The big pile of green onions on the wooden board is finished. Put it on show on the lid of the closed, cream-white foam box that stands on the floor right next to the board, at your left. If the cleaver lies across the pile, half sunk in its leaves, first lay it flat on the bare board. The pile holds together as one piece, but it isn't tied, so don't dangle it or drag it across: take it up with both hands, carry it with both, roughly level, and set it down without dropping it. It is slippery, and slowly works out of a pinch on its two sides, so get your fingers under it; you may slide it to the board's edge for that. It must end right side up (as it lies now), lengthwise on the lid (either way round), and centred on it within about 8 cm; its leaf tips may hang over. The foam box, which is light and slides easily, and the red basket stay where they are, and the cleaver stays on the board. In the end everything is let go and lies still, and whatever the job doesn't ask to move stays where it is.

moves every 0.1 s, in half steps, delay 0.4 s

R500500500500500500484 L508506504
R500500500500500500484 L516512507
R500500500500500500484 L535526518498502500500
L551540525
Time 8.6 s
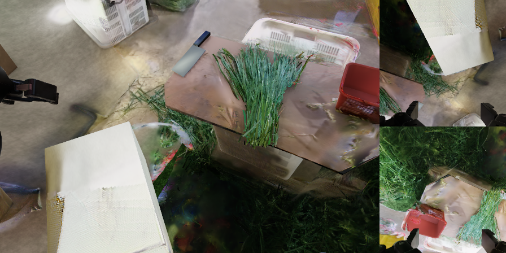C554 R600609334505588547400501509088 L417606348505586551400501509087

L576558538496504500500
L597574547
L619590558494504502500
L638604567494504502500
L648612572494506502500
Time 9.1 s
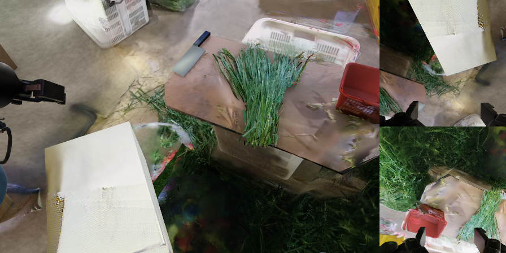C554 R600609334505588547400501509072 L420609349506586550400501509087

L656618574494506502500
R498504502500502502500 L660622575494506502500
R496508504 L662624575492506502500
R490518507500504508500 L662624575492506502500
R485528511501506512500 L662624575492506502500
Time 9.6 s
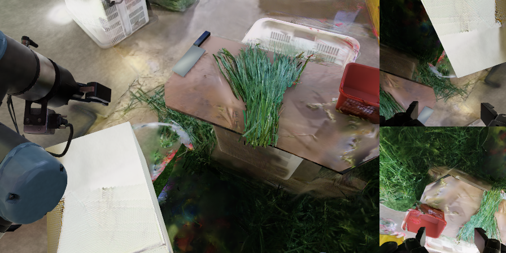C554 R600609334505588547400501509072 L438622358506588548401501511087

R479542517501510518500 L664622575492506500500
R473552522501512522500 L666620575494506500500
R467564526503516526500 L670614573494506500500
R462572530504518530500 L674610569494506500500
R460580532504520534500 L678606564494506502500
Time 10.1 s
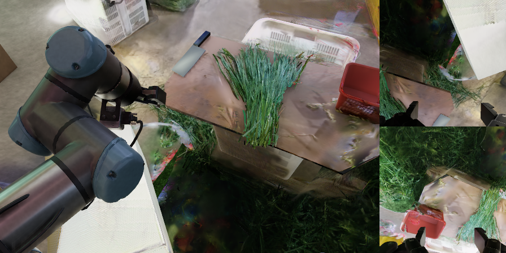C554 R599611334504588547401498511072 L462640370507589544401500515087

R458584532504520536500 L682602562492506502500
R456586534504520536500 L685598558492506502500
R456586534502520536500 L689594556492506502500
R456586534502522536500 L691592554492506500500
R456586534502522536500 L693590553492508500500
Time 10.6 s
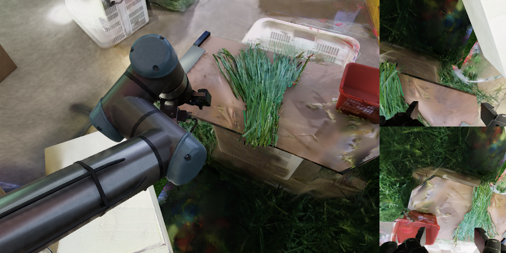C554 R594620338496587549403485519072 L488657380507591541402500518087

R458580532504520534500 L683586550492506500500
R460576530504520532500 L675582548494506500500
R463566526504516528500 L653570542494506500500
R467558524501514526500 L632562535496504502500
R475546517501510520500 L602548526496504502500
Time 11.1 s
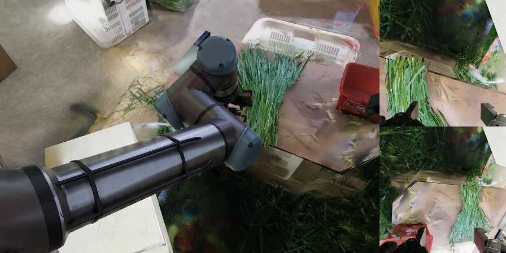C554 R588633343485585551410467529072 L515671389508593537402500521087

R481536513501508516500 L579538520
R486524509501506510500 L553526513
R492516506500504506500 L533516508
R494510504 L518510503
R498506502 L510504501
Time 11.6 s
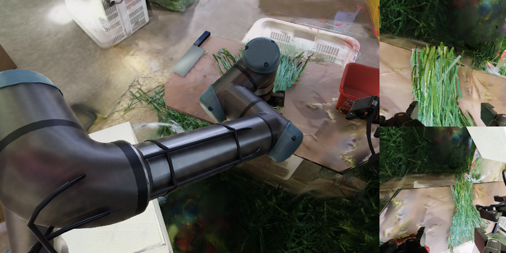C554 R583642347478581554418454535072 L537681395508594534403500524087

L504502500
hold
hold
hold
hold
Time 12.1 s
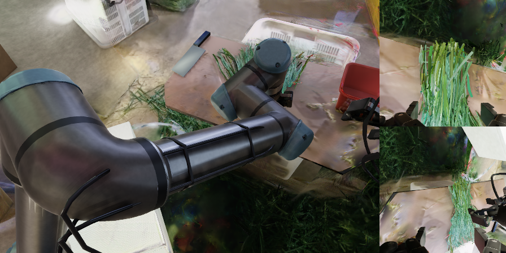C554 R582644348476580555421451537072 L543684396508594533403500524087

hold
L500508504
L500518508
L501540516
L503560526
L504580534
L506594540
L506598542
L506596540
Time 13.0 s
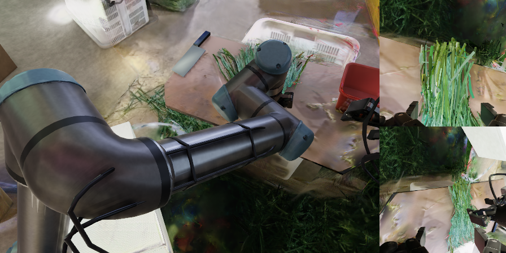C554 R582645348476580555421451537072 L543686397508594533403499524087

L506586536
L506578532
L505566526
L503558522
L503546518
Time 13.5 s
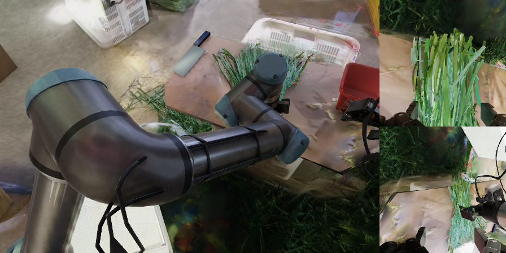C554 R581645348476580555421451537072 L544699402508594533403499524087

L503536514
L503524510
L500514508
L500508504
L500504504
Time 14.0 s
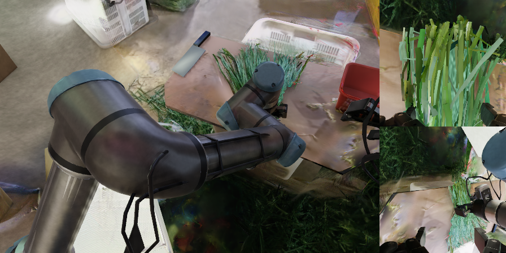C554 R581645348476580555421451537072 L545709406508594533403499524087

hold
hold
hold
hold
hold
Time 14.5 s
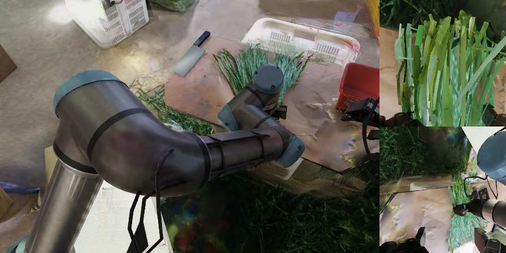C554 R581645348476580555421451537072 L545711407508594533403500524087

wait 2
L500498500500502500460
L500498500500502500460
L500498500500502498460
hold
R492506502500502504500 L490500499500502500460
R484514505500504506500 L484502495500504500460
R463532514503510514500 L473502489500508500460
R443550521503514520500 L463502484498512502460
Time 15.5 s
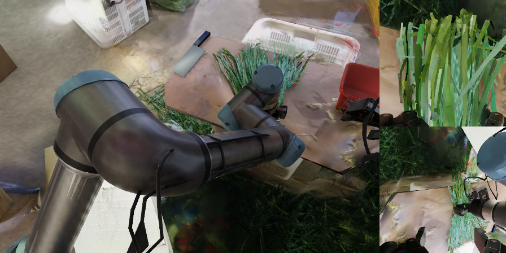C554 R582645348476580555421451537072 L545711407509594533403500525076

R421570528506520530500 L449504477498518502490
R404584535506524536500 L436506471498522502490
R392594538506528542500 L422506464498528502490
R384600540508530544500 L409508457498530502490
R380604541509530546500 L403508453498532502490
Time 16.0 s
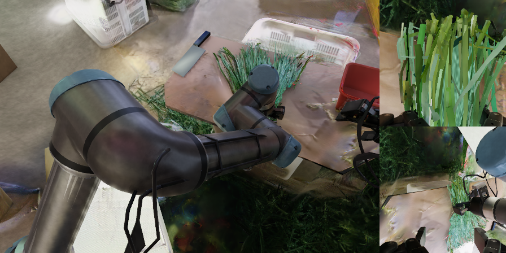C554 R578647350474579556425447539072 L543710406511594533404501528075

R376604541509530546500 L399508449498534502490
R376606541509530546500 L397508450498532502490
R374604539507530548500 L395508448500532502490
R374604537507532548500 L395508448500530502490
R376604537507532548500 L395508448500530502490
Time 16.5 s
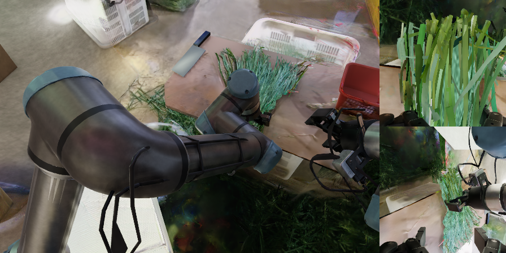C554 R563661356468570564443432546072 L533710402515594531409501542075

R380604537511528545500 L395508448498528502490
R386604536515526545500 L397508448498528502490
R398602536523518545500 L397506448498526502490
R408600537528512543500 L397506450498524502490
R422596536536504540500 L397504450498522500490
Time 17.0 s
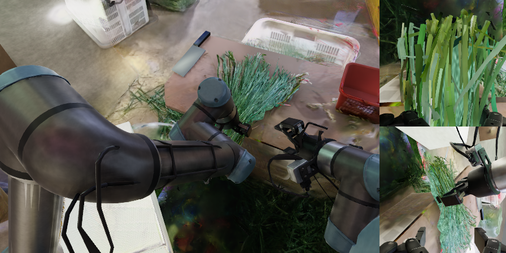C554 R546676363464559572469419550072 L518710394520594529417500556075

R432594534544498538500 L397506450498522500490
R440592533548494535500 L403502451500520500490
R446590531550492535500 L409502455500518500490
R451584527548490531500 L422500460500516500490
R457580524546490528500 L432500466500514500490
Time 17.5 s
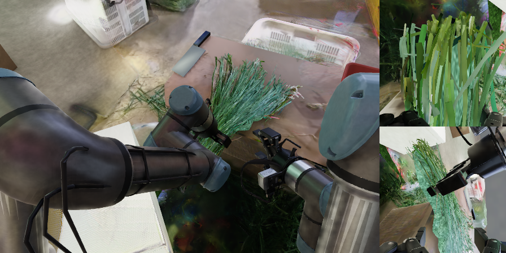C554 R532690371460541582492409542072 L503711387523594525426500567075

R465566518535492522500 L448500473500510500490
R473552512529494518500 L461500478500508500490
R480536507519496511500 L473500485
R488522503510498507500 L483498491
R492512500504498504500 L490498495
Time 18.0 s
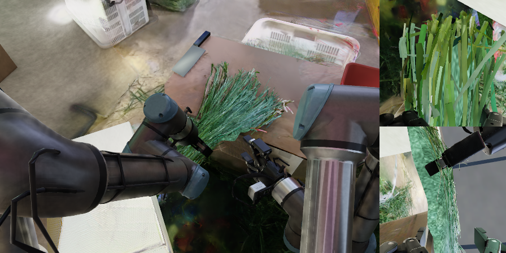C554 R525703377452512587507402518072 L490712381525594523433500574075

R496508498 L496498496
R496504498
R498504498
R498502498
hold
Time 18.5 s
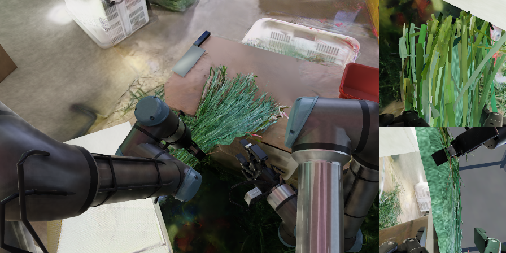C554 R522708378450500587513401508072 L486712379526594522435500576075

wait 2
R496500504
R493500510
R483500527
R476500541502498500500
R467498558
R460496568
R460496568502496500500
R460496568
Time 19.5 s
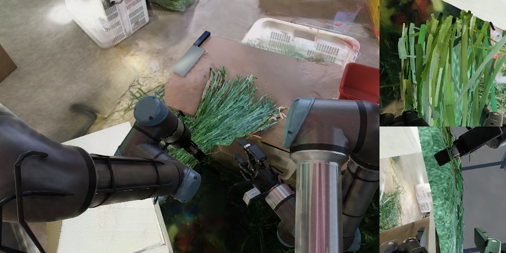C554 R520709379450501586514401509072 L486711379526594522435500576075

R465494558
R471494552
R478494539
R486494531
R491494521
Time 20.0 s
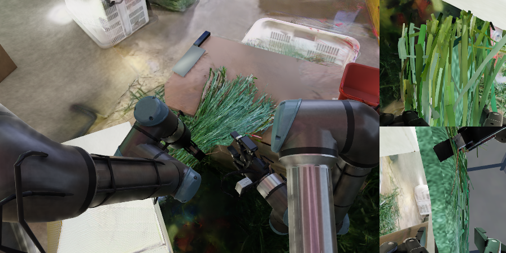C554 R515709388448500586513401508072 L486711379526594522435500576075

R495496512
R498496508
R500496506
R500496504
R500496502
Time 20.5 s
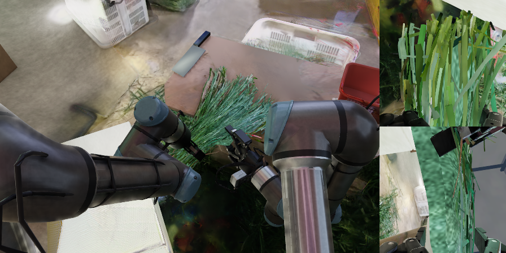C554 R512709393448500585513401508072 L486712379526594522435500576075

hold
hold
hold
R500500498500500500460
R500500498500500500460
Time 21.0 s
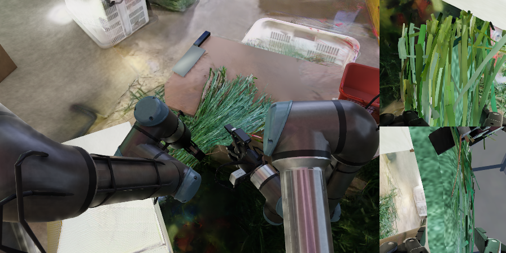C554 R511708394448500585513401508072 L486712379526594522435500576075

R500500498500500500460
hold
R500500500500500500460
R500500500500500500460
R500498500500500500465
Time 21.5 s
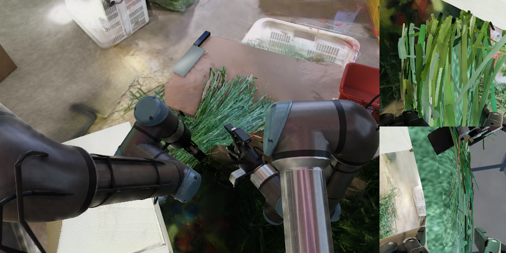C554 R511708394448500585513401508066 L486712379526594522435500576075

R500498500500500500465
R500498500500500500465 L498500500500500500514
L498500500500500500513
L496494498500500500513
L494486496500500500513
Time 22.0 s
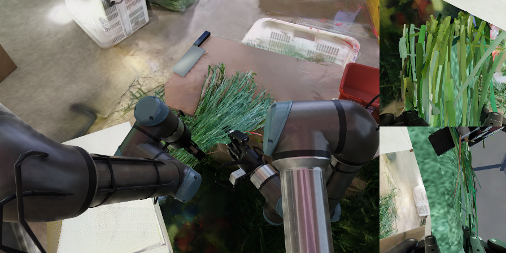C554 R511708394448500585513401508035 L486711379526594522435500576074

L490470493498500498512
L483458489494500496500
L477448491481504489500
L473444491469506482500
L470450500450510471500
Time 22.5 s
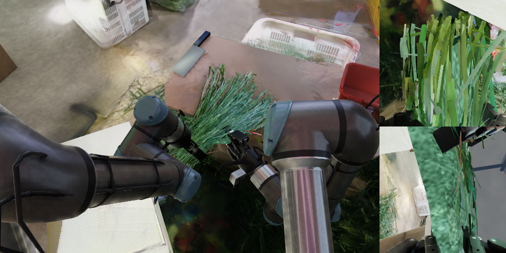C554 R511708394448500585513401508035 L486711379526594522435500576087

L468458504436512461500
L466466510423514454500
L465472514417514448500
L467476516413514447500
L467480518411514447500
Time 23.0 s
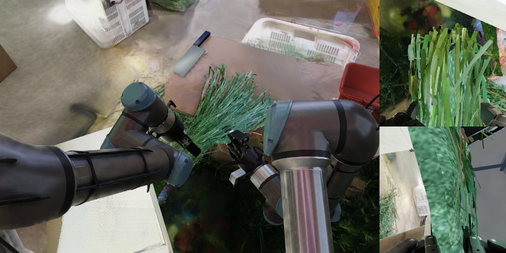C554 R511708394448500585513401508035 L483704377533594510437514577087

L469488518413514447500
L473496518413514449500
L475506517415512451500
L479514517417512452500
L483518515424512458500
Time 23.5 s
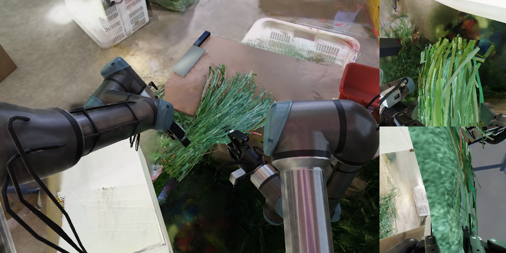C554 R511708394448500585513401508035 L479701379554578468453559565087

L485520515430510462500
L489516511444508469500
L490514509455506476500
L492510506471504484500
L494506504481502491500
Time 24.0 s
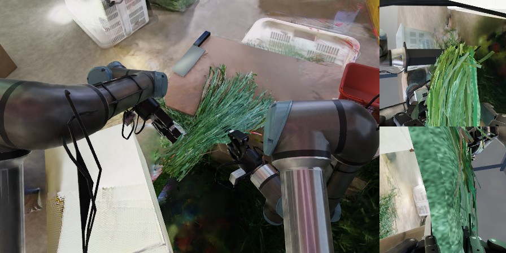C554 R511708394448500585513401508035 L475702381565541436476591534087

L496504502490502495500
hold
hold
hold
hold
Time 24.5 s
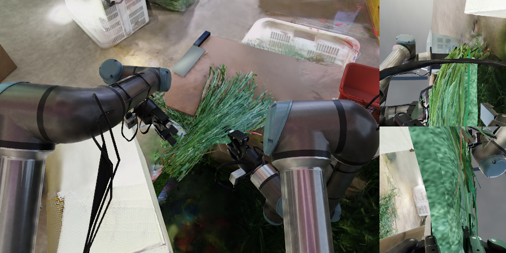C554 R511708394448500585513401508035 L474704382566519427488598514087

hold
hold
hold
hold
L500504500
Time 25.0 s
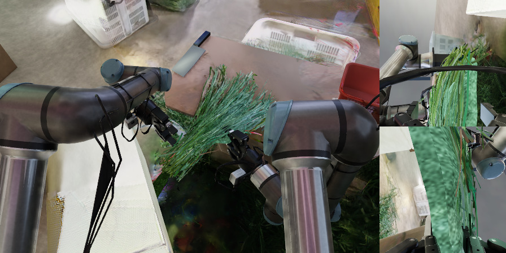C554 R511708394448500585513401508035 L474704382566517427489599512087

L502508498
L504516494498500498500
L507522490494500496500
L515526483492500494500
L521526477492500492500
L528522470492500492500
L534516466492500492500
L534512464492500492500
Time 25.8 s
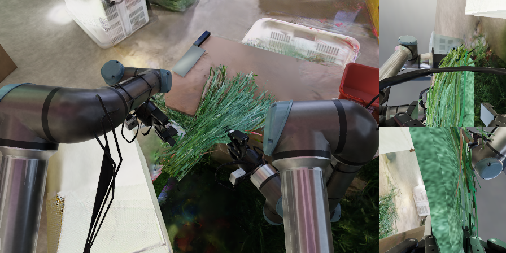C554 R511708394448500585513401508035 L474706382566516427489599512087

L534510464492500492500
L528506470494500494500
L523506475494500496500
L515504483
L509502489
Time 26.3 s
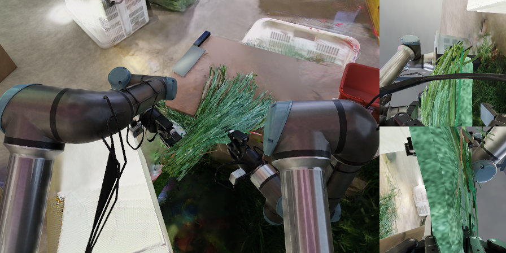C554 R511708394448500585513401508035 L478709377567510426493599507087

L506500494
L504500496
hold
hold
hold
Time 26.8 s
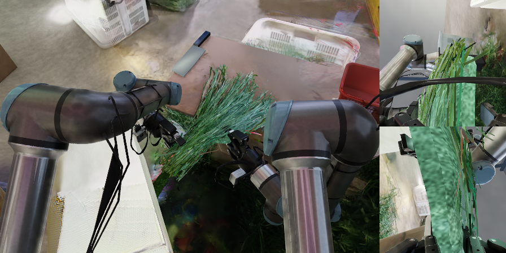C554 R511708394448500585513401508035 L481709374567507426495600505087

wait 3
L500498502500500500460
L500498502500500500460
L500494502500500498460
L500490502
L500486502500500498460
L500482500500498498460
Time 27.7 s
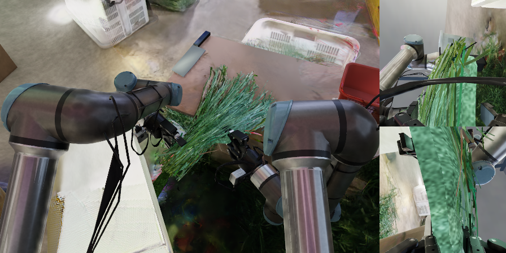C554 R511708394448500585513401508034 L481709374567506426495600504087

R500496500 L498476500500498498460
R500492498 L498470500500498498460
R498482496 L498462496500500498460
R496470494 L496456494500500498460
R496460492 L496452492500500500460
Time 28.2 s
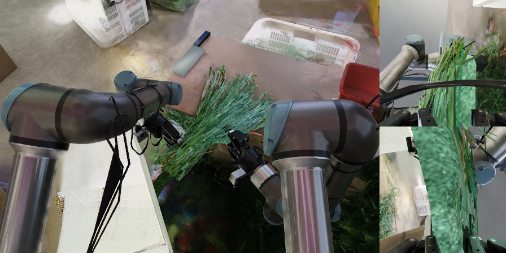C554 R511708394448500585513401508034 L481708374567506426496600504045

R494456492 L493450490
R494460492 L494456492
R496466494 L496462494
R496476496 L496472496
R498484498 L498482498
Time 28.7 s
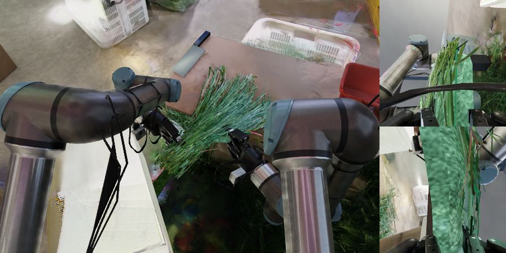C554 R511705393448500585513401508033 L481703373567505426497600503041

R498492498 L498488498
R498496500 L498492498
R498498500 L498496500
hold
hold
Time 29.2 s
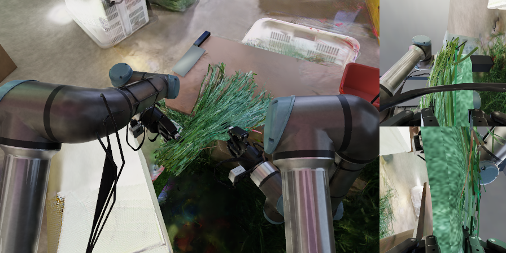C554 R511701392448500585513401508033 L480698372567505426496600503041

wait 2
R494500496500498500490 L494502494500498500490
R486498493500496500490 L489502491500496500490
R467498486500490500490 L475502477500490500490
R453498479500486500490 L462500466500486500490
R428498470500480500490 L443500449500478500490
R410496463500474500490 L430500436500474500490
